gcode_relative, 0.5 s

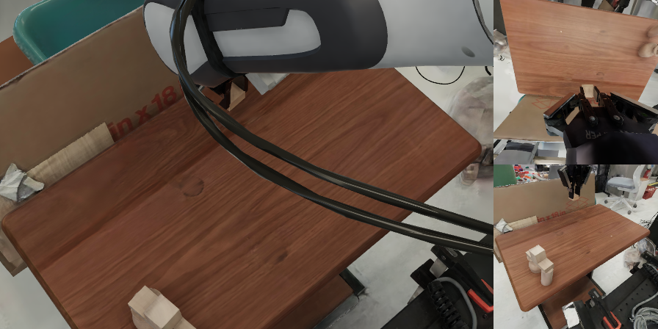R 646 19 148, 1 2 -100, -18 98 2, 28. Camera 259 283 822, 38 -28 -88, -60 -80 0

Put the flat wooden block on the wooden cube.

G91 G1 X-74.3 Y116.4 Z-0.8 A0.3 B1.1 C0.7 S0.3
